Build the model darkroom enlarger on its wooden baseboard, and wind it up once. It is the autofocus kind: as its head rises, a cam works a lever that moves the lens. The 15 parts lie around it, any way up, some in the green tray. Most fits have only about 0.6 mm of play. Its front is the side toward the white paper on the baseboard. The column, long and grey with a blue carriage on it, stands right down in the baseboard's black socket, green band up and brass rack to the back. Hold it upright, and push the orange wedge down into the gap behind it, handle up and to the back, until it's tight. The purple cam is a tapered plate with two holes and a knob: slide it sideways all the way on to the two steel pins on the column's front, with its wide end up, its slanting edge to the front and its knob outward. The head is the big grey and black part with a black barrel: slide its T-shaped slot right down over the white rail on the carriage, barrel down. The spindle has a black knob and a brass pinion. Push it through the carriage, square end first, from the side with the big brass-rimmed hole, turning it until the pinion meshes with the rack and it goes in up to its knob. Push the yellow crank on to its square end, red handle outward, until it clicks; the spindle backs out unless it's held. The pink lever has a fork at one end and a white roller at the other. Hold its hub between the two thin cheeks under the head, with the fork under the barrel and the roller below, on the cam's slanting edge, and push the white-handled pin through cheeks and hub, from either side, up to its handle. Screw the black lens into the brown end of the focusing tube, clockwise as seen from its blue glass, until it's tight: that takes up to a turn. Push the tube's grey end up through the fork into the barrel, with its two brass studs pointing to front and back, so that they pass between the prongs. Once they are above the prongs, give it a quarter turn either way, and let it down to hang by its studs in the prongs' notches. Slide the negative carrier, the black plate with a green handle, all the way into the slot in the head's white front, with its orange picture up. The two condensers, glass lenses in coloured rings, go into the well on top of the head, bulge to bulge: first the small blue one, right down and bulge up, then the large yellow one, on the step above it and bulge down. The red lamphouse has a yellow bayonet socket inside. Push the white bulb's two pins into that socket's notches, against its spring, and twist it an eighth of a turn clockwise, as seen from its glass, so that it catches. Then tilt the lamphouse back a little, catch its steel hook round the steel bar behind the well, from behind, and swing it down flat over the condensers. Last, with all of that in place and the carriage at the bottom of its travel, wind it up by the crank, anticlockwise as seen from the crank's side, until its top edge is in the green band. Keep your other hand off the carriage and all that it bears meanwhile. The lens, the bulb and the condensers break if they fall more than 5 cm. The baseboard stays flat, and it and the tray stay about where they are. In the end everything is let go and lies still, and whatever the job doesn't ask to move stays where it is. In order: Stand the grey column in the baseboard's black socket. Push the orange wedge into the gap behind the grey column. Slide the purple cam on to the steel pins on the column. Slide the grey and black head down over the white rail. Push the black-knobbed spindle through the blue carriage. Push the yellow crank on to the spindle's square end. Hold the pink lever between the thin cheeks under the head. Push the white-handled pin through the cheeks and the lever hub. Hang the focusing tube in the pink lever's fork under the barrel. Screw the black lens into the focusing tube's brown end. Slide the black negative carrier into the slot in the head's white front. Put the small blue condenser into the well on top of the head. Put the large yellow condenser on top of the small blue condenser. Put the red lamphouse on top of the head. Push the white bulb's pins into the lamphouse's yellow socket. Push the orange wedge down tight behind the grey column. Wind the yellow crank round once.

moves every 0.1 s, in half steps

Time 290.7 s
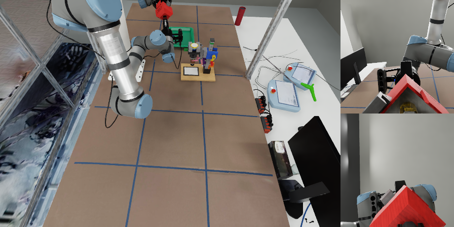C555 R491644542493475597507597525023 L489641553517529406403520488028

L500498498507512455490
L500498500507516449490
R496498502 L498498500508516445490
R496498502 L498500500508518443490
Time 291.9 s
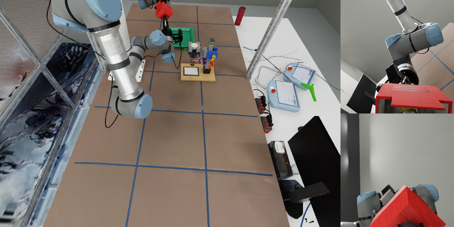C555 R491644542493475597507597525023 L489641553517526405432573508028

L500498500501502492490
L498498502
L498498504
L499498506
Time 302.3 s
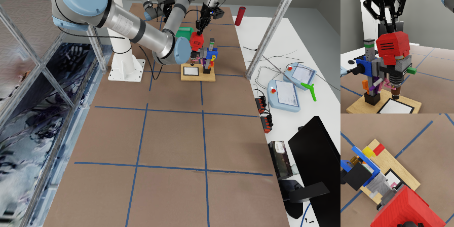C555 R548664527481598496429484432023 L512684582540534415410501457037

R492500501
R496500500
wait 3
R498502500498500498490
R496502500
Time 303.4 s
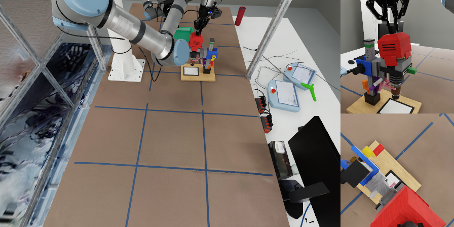C555 R546664527486599495428486432023 L512684582540534415410501457037

R484506502500500478490
R484508502499500476490
R484508502500500478490
R484510502500500478490
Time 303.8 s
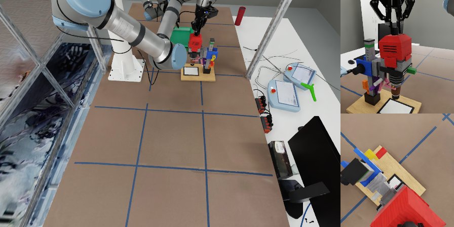C555 R544665527496600494427493432023 L512684582540534415410501457037

R488508501500500482490
R490506503500500484490
R494504503501500490490
R496504500499500494490
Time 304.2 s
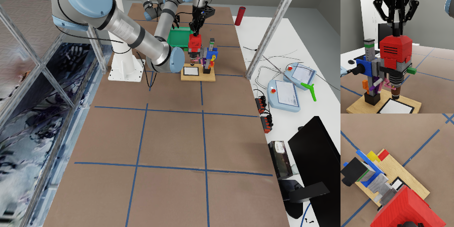C555 R543666527502600494427498432023 L512684582540534415410501457037

hold
hold
hold
hold
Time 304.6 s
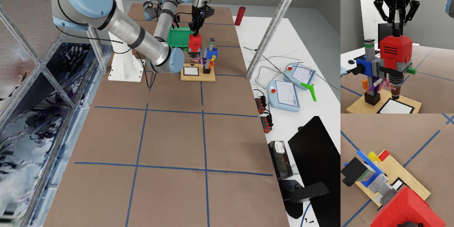C555 R543666527504600494427499432023 L512684582540534415410501457037

hold
hold
R500500500500500500517
R500500500500500500517
R500500500500500500517
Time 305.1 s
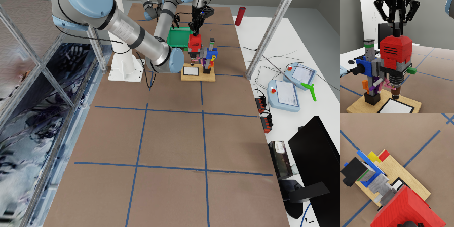C555 R543666527504600494427499432023 L512684582540534415410501457037

R500500500500500500517
R500500500500500500516
hold
hold
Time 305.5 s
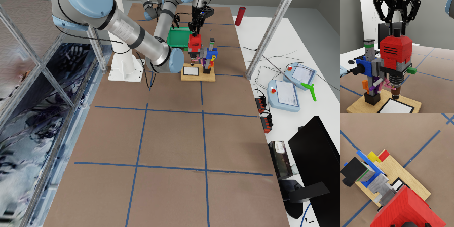C555 R542666527504600494427499432040 L512684582540534415410501457037

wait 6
R502492502
R502484502
R502464502
R502446504
R500432504
R498422504
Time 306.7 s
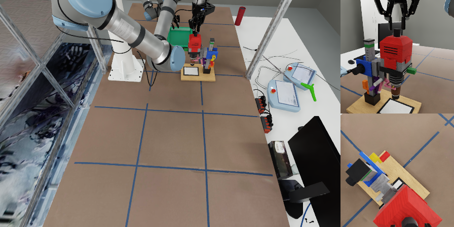C555 R543661528504600494427499432040 L512684582540534415410501457037

R498428504
R498440502
R500458502
R500474502
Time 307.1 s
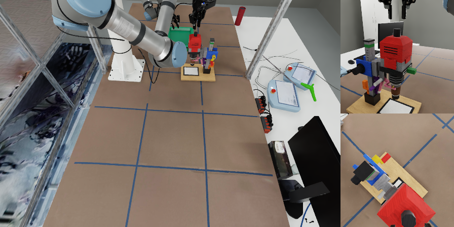C555 R542654528504600494427499432040 L512684582540534415410501457037

R500484502
R500490500
R502494500
R502496500
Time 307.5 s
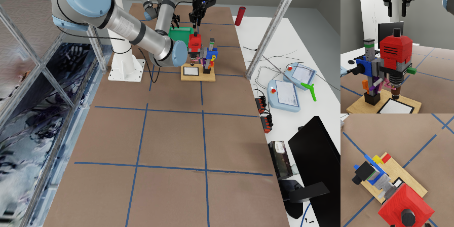C555 R542652528504600494427499432040 L512684582540534415410501457037

hold
hold
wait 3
R501502494504496500500 L508502497504498504500
R503502488506494499500 L514506497507498507500
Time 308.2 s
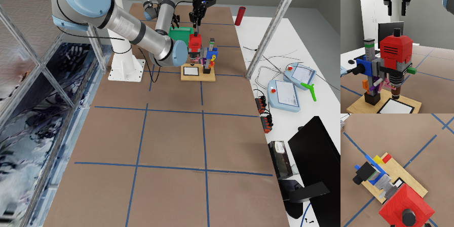C555 R542652528504600495427499431040 L512684582540535415410501457037

R507510469515484494500 L531514485517500524500
R511516453521478492500 L543520473524500538500
R515530432531466487500 L558524464534502559500
R517542416540458484500 L568524458544502576500
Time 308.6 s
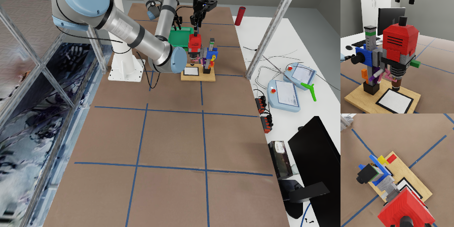C555 R544654524507600504433507426040 L517687579534548419410492457037

R518560404546450481500 L575524468554500591500
R517574396550446480500 L580522477563500600500
R515590394550446480500 L576520492566500608500
R512600392550446480500 L569520505567500614500
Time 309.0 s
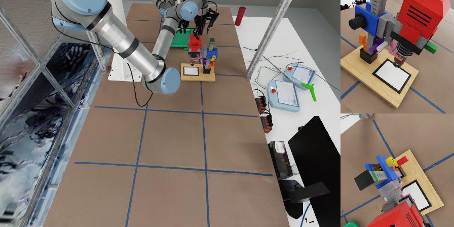C555 R547662512512596526452528417040 L526692576509576435417469453037

R509608396548448481500 L551512509557498621500
R505614401544452481500 L535506508546494626500
R502608411538458484500 L524494497530484630500
R502602421533464486500 L517486486516476631500
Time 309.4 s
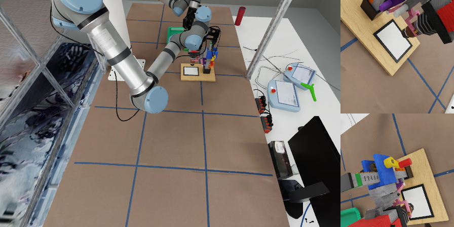C555 R548674503512589544470545416040 L530695577473584453436447444037

R500580440525474489500 L525482469506460628500
R499564454517480492500 L537480456499448623500
R499542468512488495500 L564488445496432615500
R498526480506492497500 L586498438496422609500
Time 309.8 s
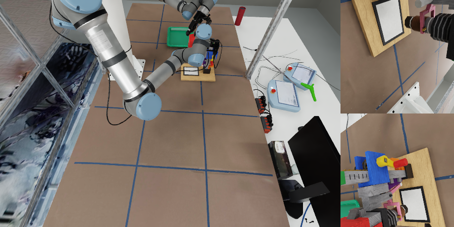C555 R548683496510584554481555419040 L532694574441562448481427435037

R499514488 L614518435499412603500
R499508492 L634536433504404596500
R499506494 L650556436512400589500
R500504496 L658572437517398587500
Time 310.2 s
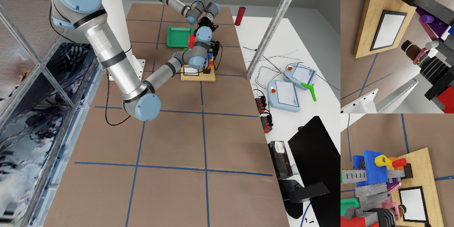C555 R548684495510583555483556419040 L548696566445534424543433439037

R500504496 L664582434523396584500
L665588430527398584500
L662582418529400585500
L655574407531404585500
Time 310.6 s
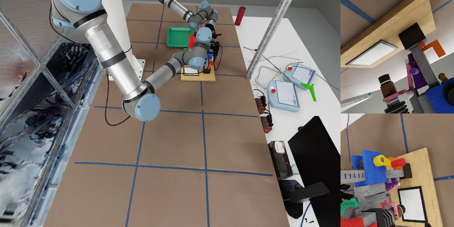C555 R548685494510583555483556419040 L567706557470528409584462461037

L632556401528416577500
L612540401526426570500
L580526419518446552500
L555516436512460537500
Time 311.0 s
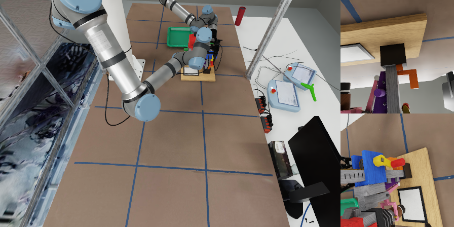C555 R548685494510583555483556419040 L582711546491532406599492488037

L532508458507476523500
L517506474503486514500
L506504485503492508500
L503502492
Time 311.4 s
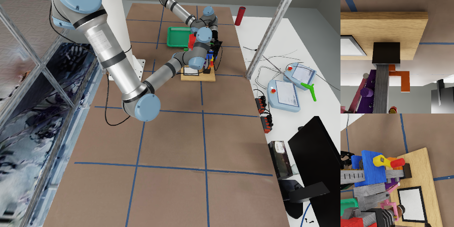C555 R548685494510583555483556419040 L585712542496534406600499496037

L500502496
hold
hold
hold
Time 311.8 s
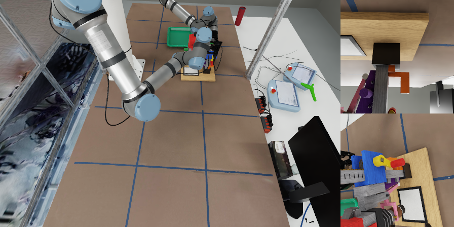C555 R548685494510583555483556419040 L585712542497535406600500497037

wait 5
L501508494
L501516488
L499536472
L499554458500502498500
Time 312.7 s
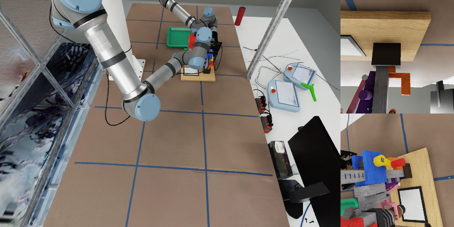C555 R548685494510583555483556419040 L585713541497534406600500497037

L498560448
L498560444
L498550442
L498540444
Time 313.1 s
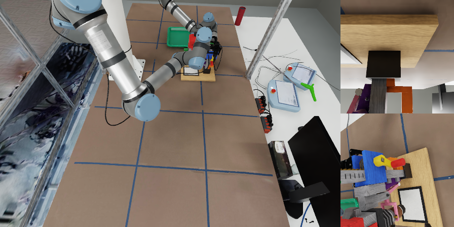C555 R548685494510583555483556419040 L584721533496534406600499496037

L498530446
L498526448
L499520456
L498516464
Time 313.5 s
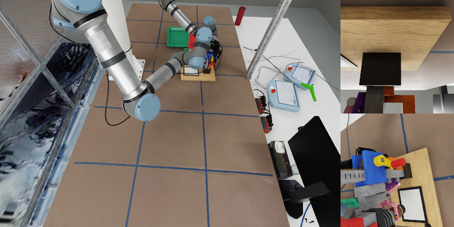C555 R548685494510583555483556419040 L584724527496534406600499496037

L499510476
L500506486
L501504494
hold
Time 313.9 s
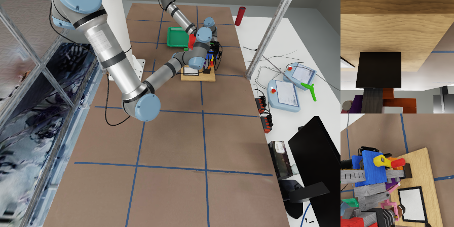C555 R548685494510583555483556419040 L584725525496534406600499496037

hold
hold
L500502500500500500463
L500500500500500500463
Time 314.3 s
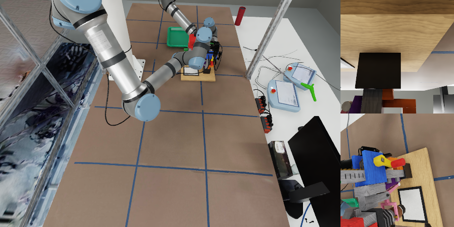C555 R548685494510583555483556419040 L584725525496534406600499496037

L500500500500500500463
hold
L500500500500500500478
L500500500500500500483
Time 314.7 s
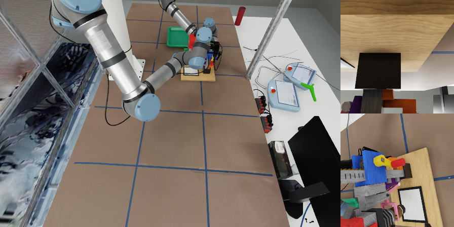C555 R548685494510583555483556419040 L584725525496534406600499496017

L500500500500500500483
L500500500500500500483
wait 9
L500502500
L500504500
L500508500
L500508500
L500510502
L500510502
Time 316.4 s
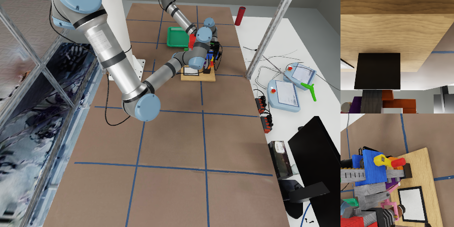C555 R548685494510583555483556419040 L584725524496534406600499495017

L500508504
L498508504
L498508504
L498508504
L498508504
L498508504
L498508504
L498508504
L499508506
L499508506
L499508506
L499508506
L498508504
L500508502
L500508502
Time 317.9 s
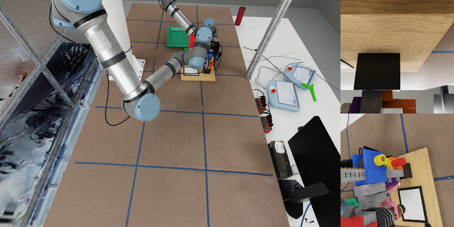C555 R548685494510583555483556419040 L585725524496534406600499495017

L500508500
L500508502
L500508502
L498508504
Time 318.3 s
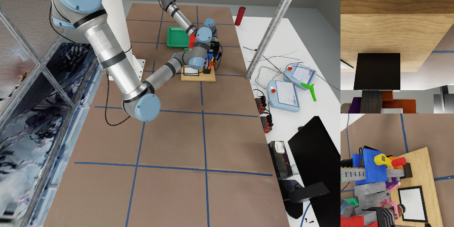C555 R548685494510583555483556419040 L585725524496534406600499495017

L498508504
L498508504
L498508504
L498508504
L498508504
L498508504
L500500500
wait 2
